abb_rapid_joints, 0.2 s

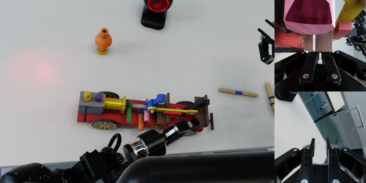R joints 77 -62 -20 109 53 -18 30, 479 -305 242, 88 7 -47, 44 -47 77, 26. L joints -19 0 -9 -61 -120 -1 38, 264 -115 92, 41 -91 0, 0 0 100, 7. Camera 3 197 883, 41 -18 -89, -9 -98 16
T_ROB_R: MoveAbsJ [77.4,-62.4,-19.9,108.7,52.6,-18.2,29.7], vmax, fine, tool0;
T_ROB_R: g_MoveTo 25.7;
T_ROB_L: MoveAbsJ [-19.1,0.4,-9.4,-61.3,-119.8,-0.6,37.8], vmax, fine, tool0;
T_ROB_L: g_MoveTo 6.7;

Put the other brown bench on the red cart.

T_ROB_R: g_MoveTo 26.7;
T_ROB_L: MoveAbsJ [-18.9,-0.4,-9.3,-59.0,-119.6,0.0,38.9], vmax, fine, tool0;
T_ROB_L: g_MoveTo 0.0;
